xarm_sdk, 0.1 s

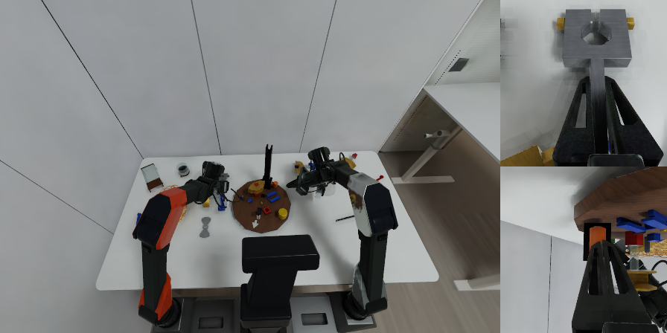R 408 -138 76, 23 65 -72, -94 33 0, 0. L 459 162 35, 64 -9 -77, -14 -99 -1, 10. Camera -75 21 831, 62 0 -79, -3 -100 -2
right.set_servo_cartesian([407.8, -137.7, 75.7, -179.6, 44.0, -109.1])
right.set_gripper_position(0)
left.set_servo_cartesian([458.6, 162.1, 35.1, -179.5, -39.9, -8.5])
left.set_gripper_position(91)

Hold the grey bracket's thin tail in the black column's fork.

right.set_servo_cartesian([407.9, -137.6, 75.6, -179.7, 44.0, -109.3])
left.set_servo_cartesian([462.7, 159.5, 58.1, -180.4, -41.8, -7.9])
left.set_gripper_position(0)
